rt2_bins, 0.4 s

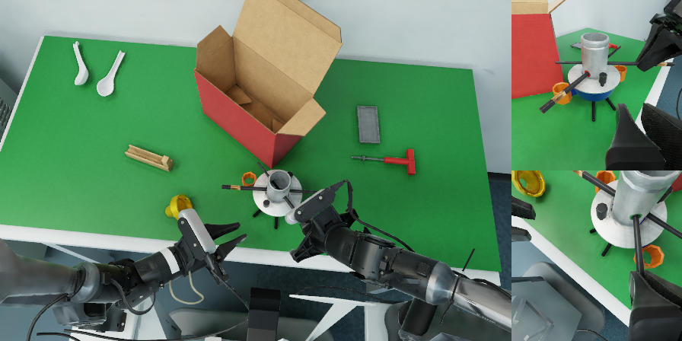R 162 -94 113, 41 34 -85, 64 -76 1, 6. L 135 45 126, 53 -77 -35, -83 -56 0, 20. Camera -30 1 861, 38 2 -93, 7 -100 0

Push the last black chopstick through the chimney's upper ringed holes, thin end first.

0 147 145 129 127 129 127 255 128 128 128 128 128 128 203
